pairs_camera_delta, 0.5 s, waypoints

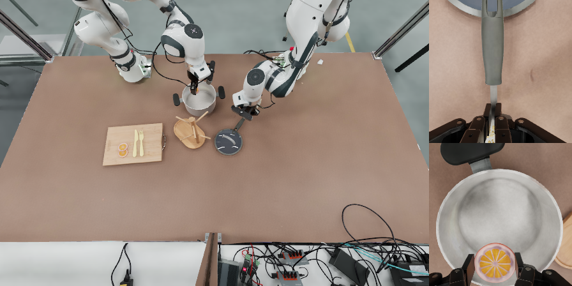R -111 -306 964, -10 32 94, -12 94 -33, 55. L 196 -178 1009, 9 24 97, -81 -54 21, 9. Camera 939, -2 -34 -94

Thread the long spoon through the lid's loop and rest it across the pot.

R: position x=-1 y=+0 z=-1 rotation rx=-0.5 ry=-0.4 rz=+0.4 grip=-41 | L: position x=-2 y=+1 z=-10 rotation rx=-1.5 ry=-0.3 rz=-0.9 grip=-9
